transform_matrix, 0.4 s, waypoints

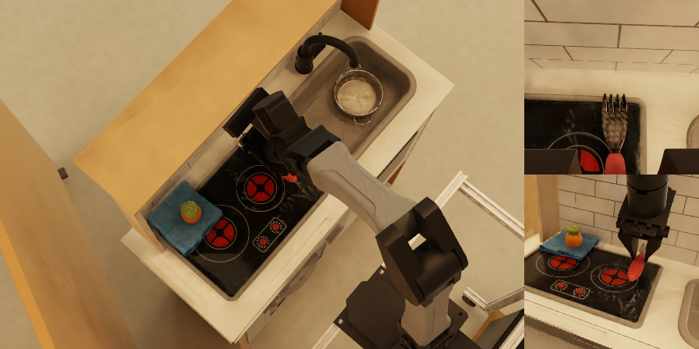R 412 -73 121, 51 2 -86, 4 -100 1, 16. Camera 137 269 1481, 19 -22 -96, -75 -66 0
matrix: 0.861 0.044 0.507 0.412 0.042 -0.999 0.017 -0.073 0.507 0.007 -0.862 0.121; gripper: 0.016

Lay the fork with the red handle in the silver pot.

matrix: 0.850 0.197 0.489 0.398 0.187 -0.980 0.070 -0.136 0.493 0.032 -0.870 0.117; gripper: 0.002
